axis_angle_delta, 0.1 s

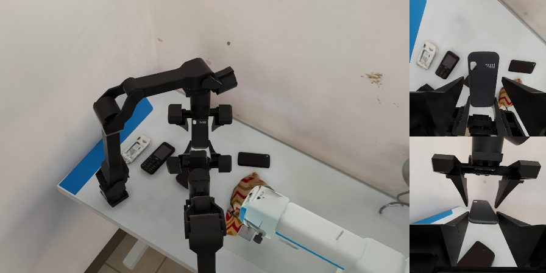R 270 137 150, 63 77 -1, 77 -63 5, 49. L 305 178 158, 0 1 -100, 77 -63 -1, 72. Camera -138 -379 1133, 37 44 -82, 77 -63 0

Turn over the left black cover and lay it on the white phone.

right gripper: 4.5
left position: 0.0 0.0 -0.1; rotation: 0.65 0.25 0.72 1.4; gripper: 4.6
